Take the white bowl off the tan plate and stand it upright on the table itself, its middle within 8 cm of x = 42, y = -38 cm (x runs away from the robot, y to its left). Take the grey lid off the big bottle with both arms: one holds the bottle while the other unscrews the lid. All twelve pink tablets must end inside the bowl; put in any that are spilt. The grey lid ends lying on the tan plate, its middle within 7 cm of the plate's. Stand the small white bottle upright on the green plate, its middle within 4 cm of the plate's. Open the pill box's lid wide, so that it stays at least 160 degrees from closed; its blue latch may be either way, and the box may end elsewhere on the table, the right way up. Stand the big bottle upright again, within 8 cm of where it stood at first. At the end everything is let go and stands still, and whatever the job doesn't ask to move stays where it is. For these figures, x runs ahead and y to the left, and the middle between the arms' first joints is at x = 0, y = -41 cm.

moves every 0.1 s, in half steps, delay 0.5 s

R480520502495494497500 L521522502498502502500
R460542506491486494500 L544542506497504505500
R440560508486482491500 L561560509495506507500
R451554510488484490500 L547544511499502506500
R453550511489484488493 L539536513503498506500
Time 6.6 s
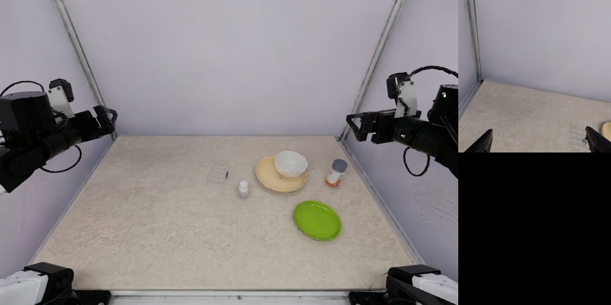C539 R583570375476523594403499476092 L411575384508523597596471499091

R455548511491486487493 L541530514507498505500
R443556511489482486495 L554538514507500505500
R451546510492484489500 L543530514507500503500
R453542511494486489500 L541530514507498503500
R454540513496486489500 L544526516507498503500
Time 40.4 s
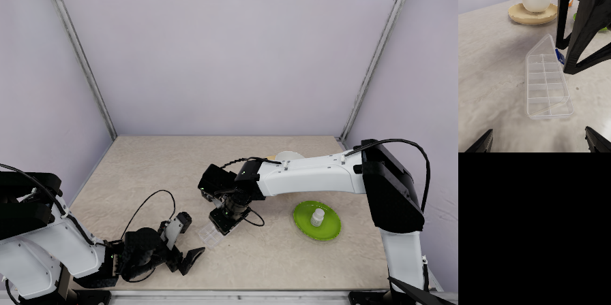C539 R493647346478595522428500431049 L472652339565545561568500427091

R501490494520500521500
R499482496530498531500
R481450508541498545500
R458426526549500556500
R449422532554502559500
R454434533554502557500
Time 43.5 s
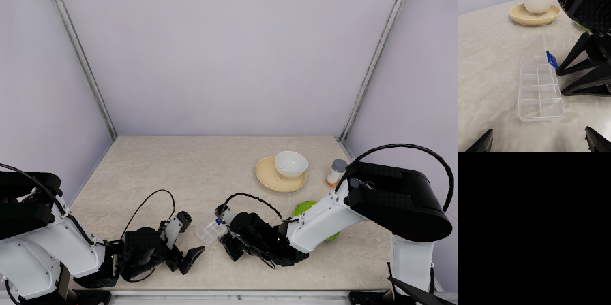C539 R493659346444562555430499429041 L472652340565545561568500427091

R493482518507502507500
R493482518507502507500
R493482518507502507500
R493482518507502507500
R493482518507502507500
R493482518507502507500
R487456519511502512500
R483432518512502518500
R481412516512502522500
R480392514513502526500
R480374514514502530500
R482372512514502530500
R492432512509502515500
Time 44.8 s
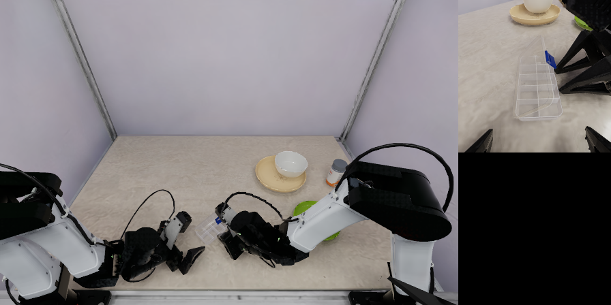C539 R492658347443560556429499429041 L472652340565545561568500427091

R500488510505502503500
R506528509501502494500
R508542509500504490500
R502536512500504492500
R497516517503504495500
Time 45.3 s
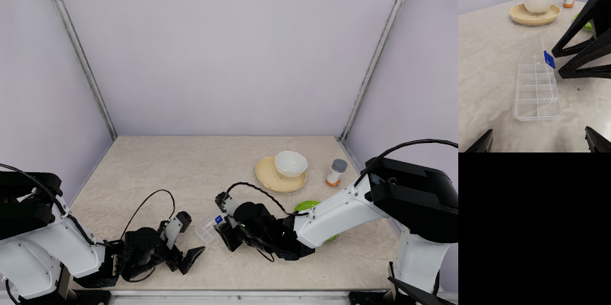C539 R490645348437551558430494429041 L472652340565545561568500427091

R490500524504506499500
R484492532505506503500
R481486528505506505500
R480486524505504503500
R481488520505502503500
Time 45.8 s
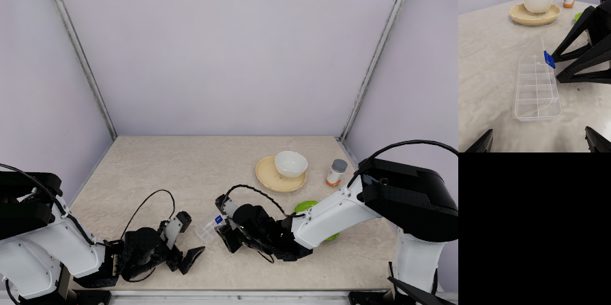C539 R491652348440555558429496430041 L472652340565545561568500427091

R481484518505502505500
R485490515505502503500
R484492513
R482488512505502503500
R484488511
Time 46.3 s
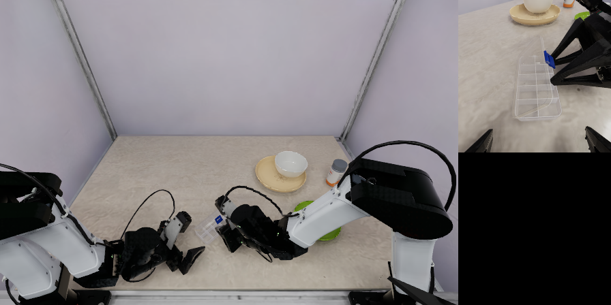C539 R491654351442557558428497431041 L472652340565545561568500427091

R486492511
R488490511
R488490511
R489490508
R489490508
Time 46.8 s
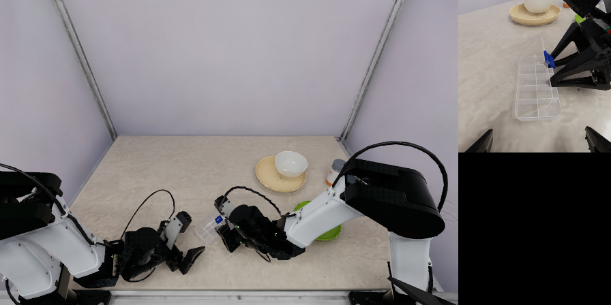C539 R490656351442557559427497431041 L472652340565545561568500427091

R489490508
R489490508
R489490508
R489490508
R493490505
R497490505
R499494504
R498494502
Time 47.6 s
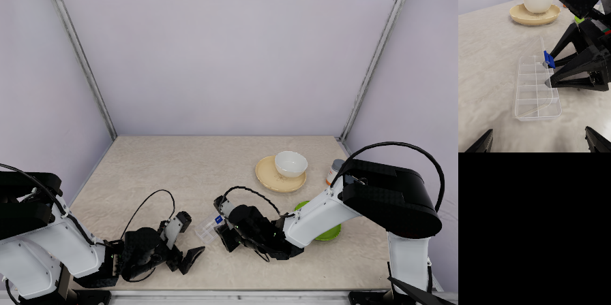C539 R490656352442556559427497431041 L472652340565545561568500427091

R498494502
R498494502
R498494502
R498494502
R500496502
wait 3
R500518500 L494502520500498500500
R500538500 L485504540502496500500
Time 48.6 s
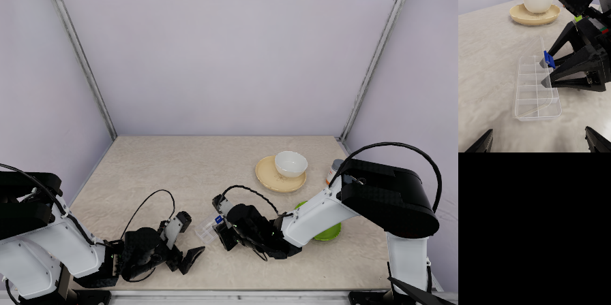C539 R489655352442555560427498432041 L472652340565545561568500427091

R500536500 L501502549
R500526500 L523498544
R507526495 L532486537504510499500
R509526492495498495500 L524480538504512497500
R508526490495498495500 L499472535502510500500
R509526492495498495500 L485468527501510504500
R508526490493498495500 L480460524503512504500
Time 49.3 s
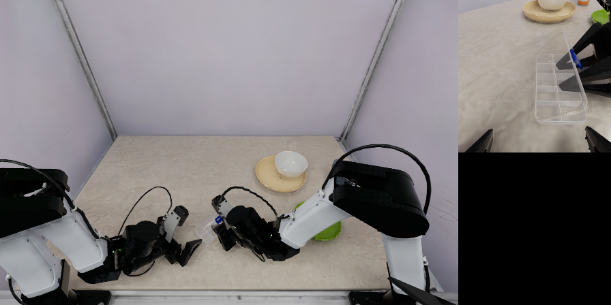C539 R488656354442553562426498432041 L469654346560546565573500432091

R508526490493498495500 L476458525503512504500
R510526490493498495500 L472476526501512504500
R510526490493498495500 L468494526499514506500
R508526490493498495500 L468510525497514507500
R510526490493498493500 L470518524499516506500
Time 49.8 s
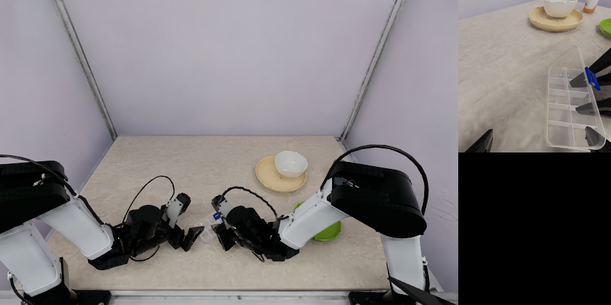C539 R488656354441552562426498432041 L469649356561543566574499433091

R510526490493498493500 L478528521501516506500
R510526490493498493500 L483538518501516504500
R510526490493498493500 L492540510502516502500
R508526490493498493500 L499532506506516499500
R508526490495498493500 L507518503509516496500
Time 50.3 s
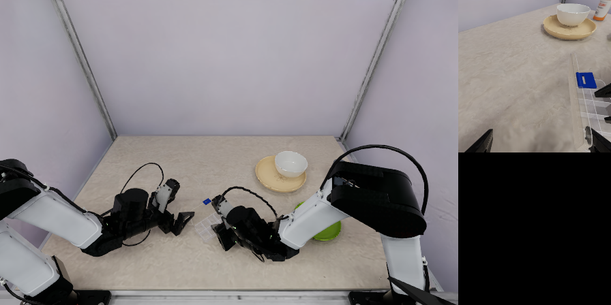C539 R488656354441552562426498432041 L461646364560543567575499434091

R508524490495498495500 L510512498509514496500
R508524490495498495500 L511498496511512496500
R508526490495498495500 L511490494509510496500
R508526490495498495500 L509488492507510497500
R508524490495498495500 L508490490506510497500
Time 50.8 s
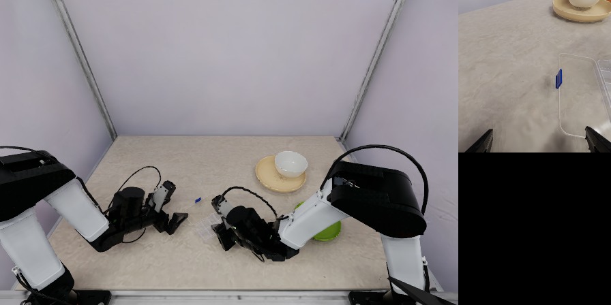C539 R488656354441552562426498432041 L455656369559549564574499433091

R504478491499498504500 L512450498515510491500
R501432494501498514500 L515410503526508485500
R495388495505496526500 L515370501537508479500
R491344496509496535500 L510348498542508476500
R493320505512496540500 L501354485542508476495
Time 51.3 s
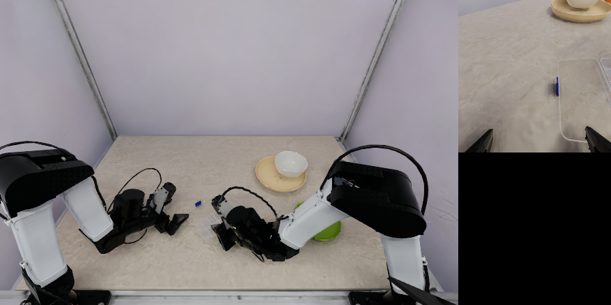C539 R488656354441552562426498432041 L456657370561546565573499432091

R502324512512498539500 L495364476539506478495
R534382526503496516500 L493384473535506481490
R558432538497494496500 L495396474531506484490
R575470542490490482500 L495410474528506486491
R581486541489488474500 L495420476524506489491
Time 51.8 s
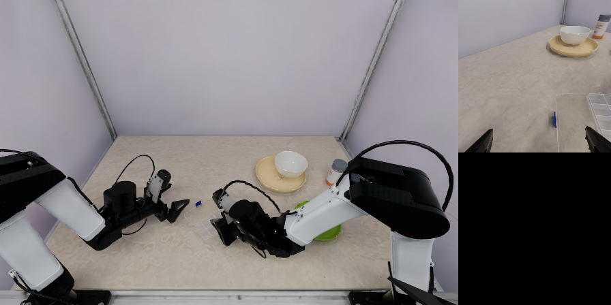C539 R487645354437547563427494432041 L458638373566526571573503431090

R578490534488484470500 L495416476526506489493
R573488529488482472500 L496414478526506489500
R546480516494482481500 L499440482519506492500
R544472518495482483505 L502462487514504497500
R547468521495482483505 L505480493508504500500
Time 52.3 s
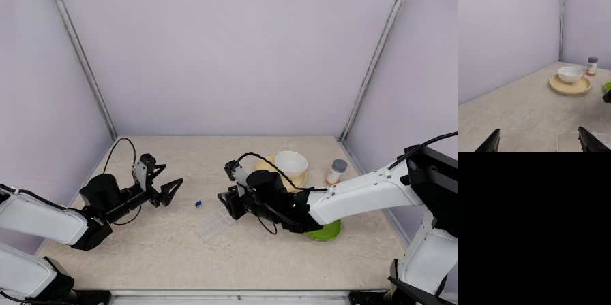C539 R497628364438545564426491433041 L456612371568498574574507433074

R559464533494484481500 L507488495506504501500
R546460528498486488500 L507488495506504501500
R547464523497486486500 L507488495506504501500
R547470521497482482500 L507486495506504501500
R559468531494482479500 L507486495506504501500
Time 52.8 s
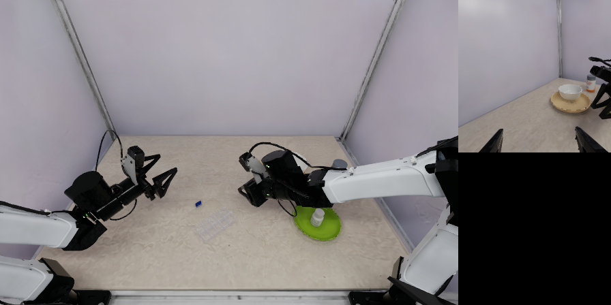C539 R510632370445562555429498430045 L455603369567488573574509433070

R546468528497486484500 L507488495506504501500
R550480525495486483500 L507488493506504501500
R551494521492482477500 L507490493507504503500
R561498529489482474500 L507490493506504501500
R548498525492486481500 L507490493506504501500
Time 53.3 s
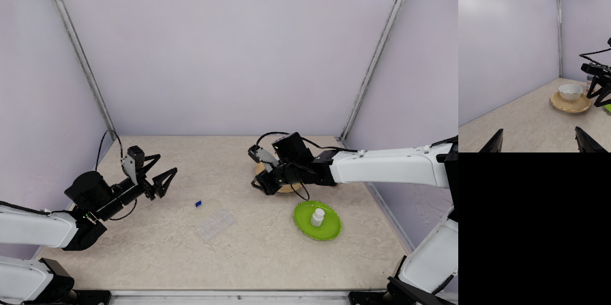C539 R523630379452572550430504428045 L455603369567488573574509433070

R552500525490486480505 L507490493506504501500
R553502522488484478505 L507490493506504501500
R562496535487484474500 L507492495504504501500
R548496527492486481500 L507492495504504501500
R548508525490486480500 L507492495504504501500
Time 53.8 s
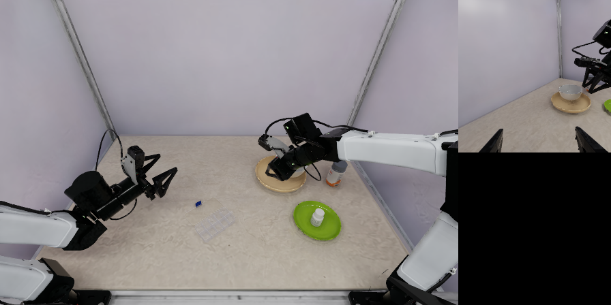C539 R534627387461579547433510426045 L455603369567488573574509433070

R541520521490486478500 L507492495504504501500
R539522531490486478500 L507492495504504501500
R531516523493490483500 L505492495504504501500
R521518516496492491500 L505494495
R506518511499494496500 L503496495
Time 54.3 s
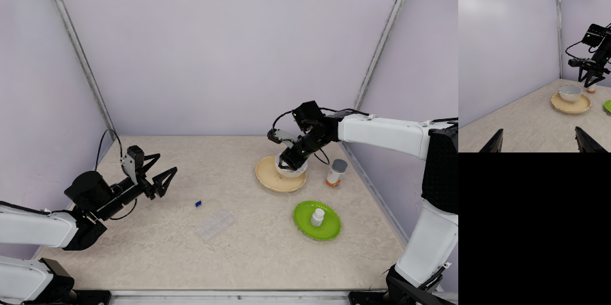C539 R547628395472587540438515423049 L455602369567487573574509433070

R496518513 L503496495
R495520517 L501496496
R494516520506498501500 L501496496
R494510522507498503500 L502496498
R494508520507498503500 L502496498
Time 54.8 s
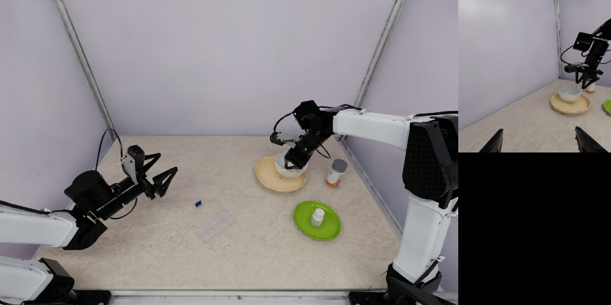C539 R552633399479592533443516419049 L456602369568487572573510433070

R495512517507498503500 L501496496
R493514516 L501496496
R494512513 L502496498
R496510509 L502496498
R497510505 L501496496
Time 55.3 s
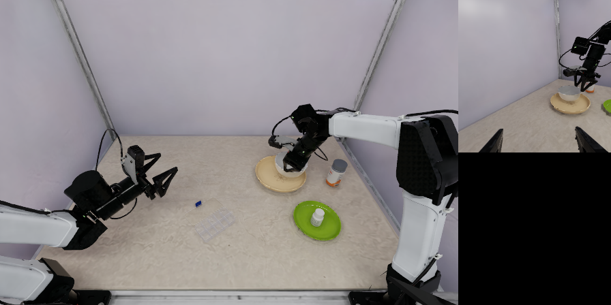C539 R552637400479593532444515419049 L456602369568487572573510432070

R498510502 L501496496
R498508502 L502496498
R500508500 L502496498
R500508500 L502496498
R500508500 L501496496
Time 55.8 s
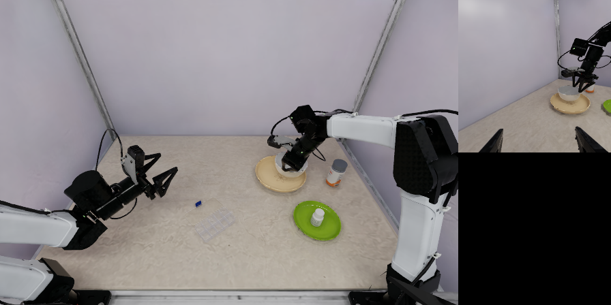C539 R551638402479592533444517419049 L456602369568487572573510432070

R500508500 L501496496
R500508500 L502496498
R500508500 L502496498
R500508500 L502496498
R500506500 L501496496
L502496498
L502496498
L502496498
L502496498
L502496498
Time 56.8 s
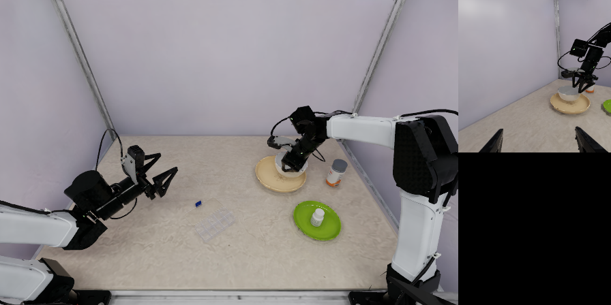C539 R551639402479592533444517419049 L456602369568487572573511432070

L502496498
R493520507 L502496498
R491540514 L502498498
R486560521 L500498498
R484572523 L502498498
R486556521 L502498498
R485534519 L502498498
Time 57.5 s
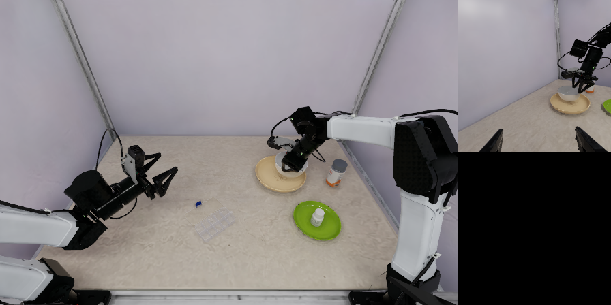C539 R551639402479592534444517419049 L456602369568486572573511432070

R488512512
R489500508
R493500503500500502492
R494502501500500500492
R494502499498500500484
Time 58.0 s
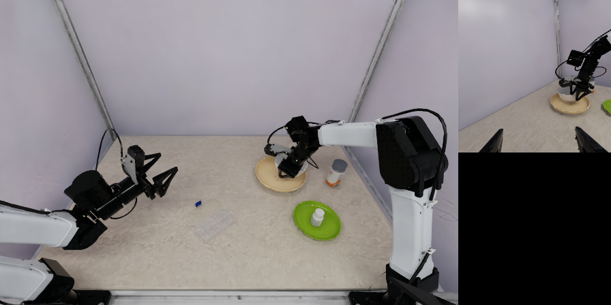C539 R550651405479592532444516418049 L456602369568486572573511432070

R494502499498500500484
R494502499498500500484
R494502499498500500484
R494500499500500500484
R494500501500500500487
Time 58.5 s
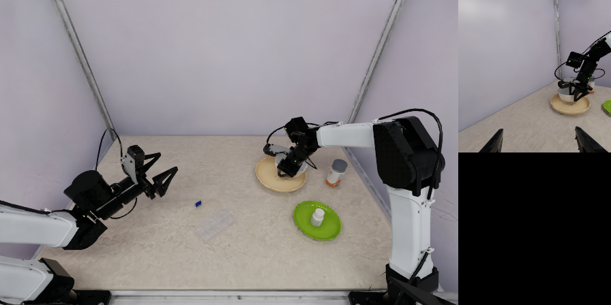C539 R549651407479592534444517419039 L456601369568486572573511432070

R494498501500500500490
R496496503500500500493
R496496503500500500494
R498496502500500500495
R496496503500500500495
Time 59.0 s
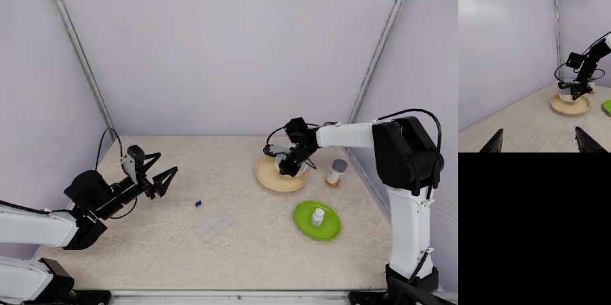C539 R549651406479592534444517419008 L456601369568486572573511432070

R496456501
R496416501
R481384496500498502495
R462358495505496503495
R438382484507488505495
R416410467507482503495
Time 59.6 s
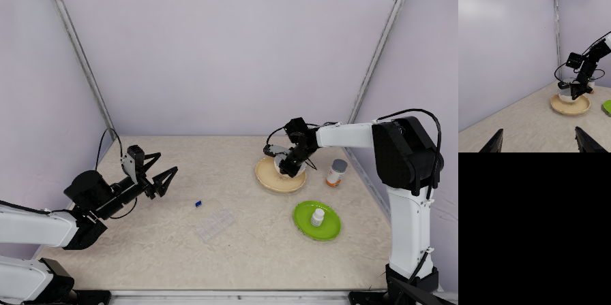C539 R550651406479592533444517419006 L456601369568486571573511432070

R413438462505480503495
R412448464505480503495
R412452474509482506495
R417460483509484506495
R413474480507484505495
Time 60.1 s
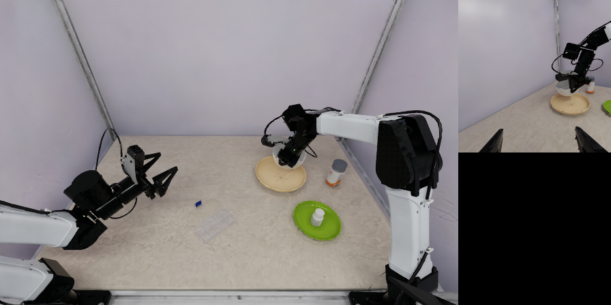C539 R543639405478593530449515415006 L456601369568486571573511432070

R406478479507482505495
R411478481507484505495
R408478479507484505495
R408476479507484505495
R413474482507484507495
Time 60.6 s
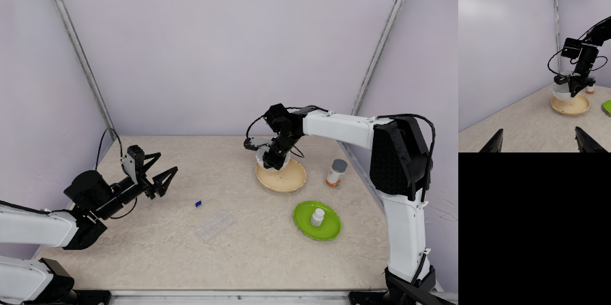C539 R528636397475593526461515409006 L456601369568486571573511432070

R410478479505482505495
R408480475505482505495
R412480478505482505495
R420500477505484505495
R433512478505486505495
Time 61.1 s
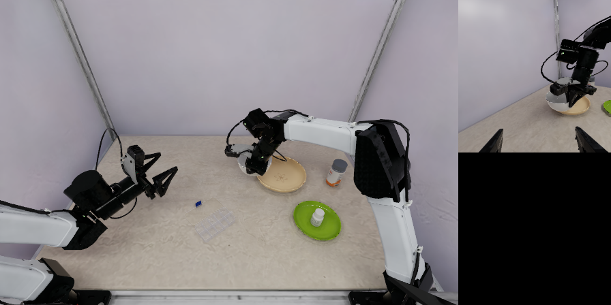C539 R512638392471593523473515405006 L456601369568486571573511432070

R453510489505492505495
R466512503507496507495
R473508509508498509495
R478504512510498510495
R482510510508498509495
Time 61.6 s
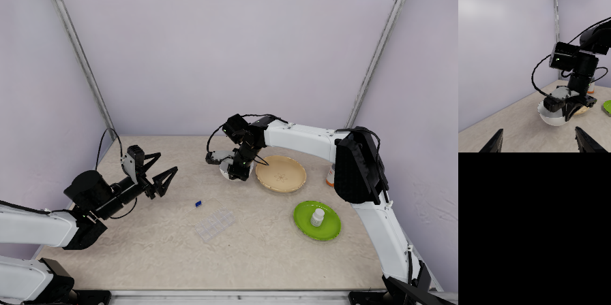C539 R498642386470593519483514402006 L456601369568486571573511432070

R485512507507498507495
R483502507507498507495
R483500509507498507495
R483500507507498507495
R485504507507498507495
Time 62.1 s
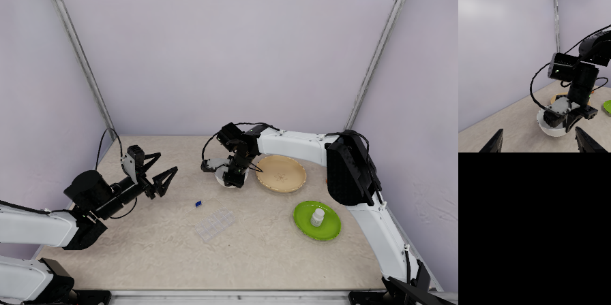C539 R496648385469593518485514402006 L456601369568486571573511432070

R487508505505498505495
R485506505505498505495
R483500507505498507495
R485496507505498505495
R489496504505498505495
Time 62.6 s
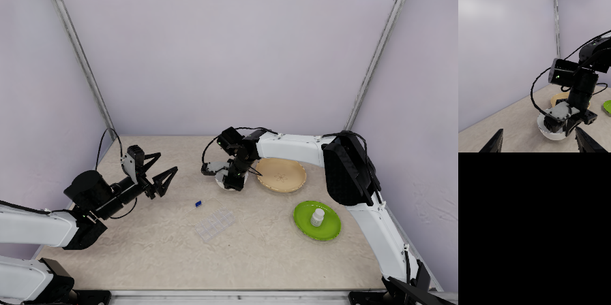C539 R495651385469593519485515402006 L456601369568486571573511432070

R490496502
R490496502
R492496500
R494496499
R494496499
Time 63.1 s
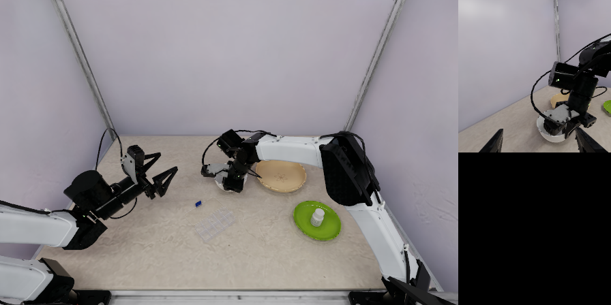C539 R495652386468593519485515402006 L456601369568486571573511432070

R493496497
R493496497
R493494497
R493494497
R493494497
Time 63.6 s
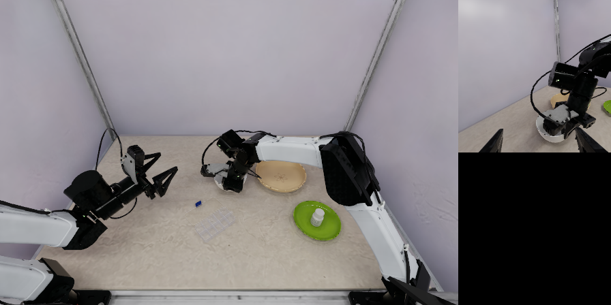C539 R494652387467592520484516403006 L456601369568486571573511432070

R493496497
R493494497
R502502500500500500540
R511508502498502498540
R509508502498502498537
R508508500498502498507
R504506497
R504506497
R502460500505500505500
R500414500512500512500
R498368502518500519500
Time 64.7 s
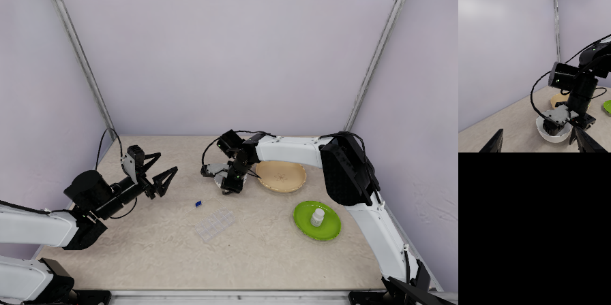C539 R494653387467592520484516403047 L456601369568486571573511432070

R493320507526500528500
R490332510525500526500
R511346506523506526500
R531370504521512524500
R562408504514524522505
R583424510512534522505
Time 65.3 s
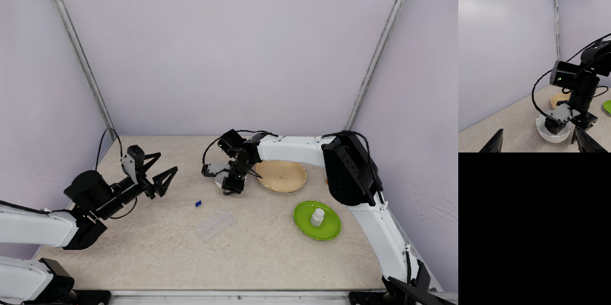C539 R495646386464590523484518403049 L456601369568486571573511432070

R585434518512538522500
R588444522512540522500
R585446520512542522500
R581450519512540522500
R585448520514542522506
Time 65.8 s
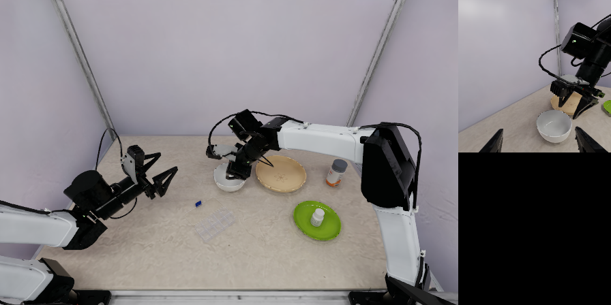C539 R501629385456584532477524406053 L456601369568486571573511432070

R587446520514542522506
R585450520514542520500
R589450519514542520500
R589452519514542520500
R589458515512542520500
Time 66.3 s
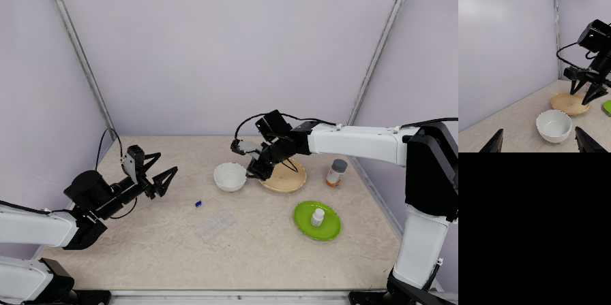C539 R518627386459581542456523413055 L456601369568486571573511432070

R592458515512542520506
R592458515514542520506
R590460513514540518500
R592462513514542518500
R594462514512542518500
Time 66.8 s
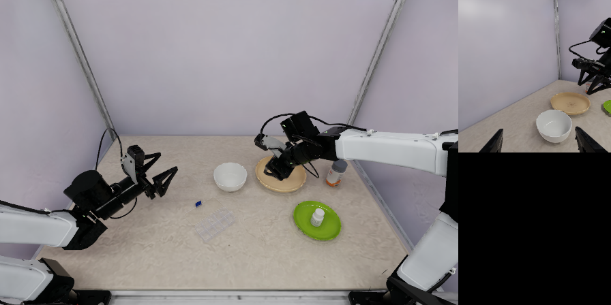C539 R535625387464577553436521426059 L456601369568486571573511432070

R592466513511540516500
R594466512511540516507
R593466508511540516507
R591468507511540516500
R593468506511540516500
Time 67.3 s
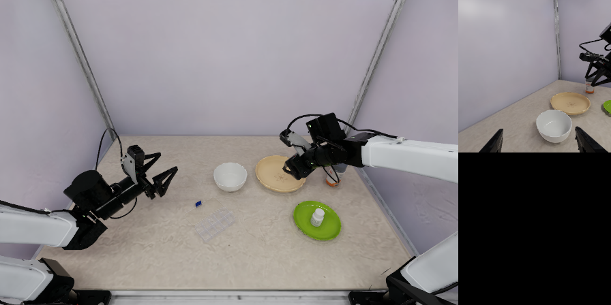C539 R552623388471573562420517442064 L456601369568486571573511432070

R595470508513540516500
R591472507511538514500
R593474506511538514506
R591472505511538516506
R588474503511536514500
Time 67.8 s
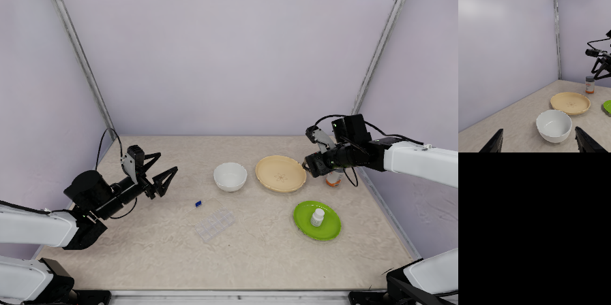C539 R570621389481571568408512462071 L456601369568486571573511432070

R581488509511536516500
R568498515511532514500
R552504516511526512500
R533512522510518510500
R519518525509510506500
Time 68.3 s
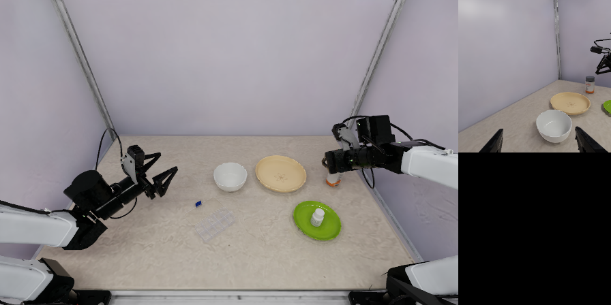C539 R587620389493569572402507483076 L456601369568486571573511432070

R511524524507506505500
R508520523507504505500
R508510523509504504500
R508504521509504504500
R507504517509504502500
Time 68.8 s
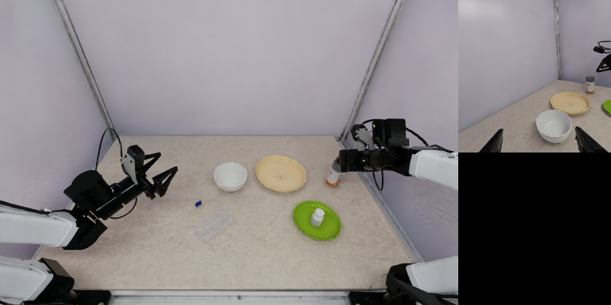C539 R598623391501567574400502500076 L456601369568486571573511432070

R505504517509502502500
R505508515507502503500
R505506513507502503500
R506500511507504503500
R506494509506504501500
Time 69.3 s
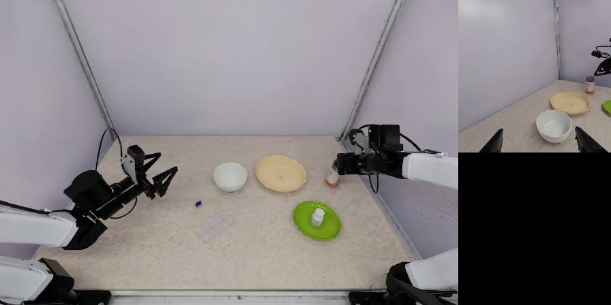C539 R599628393501567574400501500076 L456601369568486571573511432070

R505492507506504501500
R505492507504504501500
R505492507504504501500
R505494505
R505494505
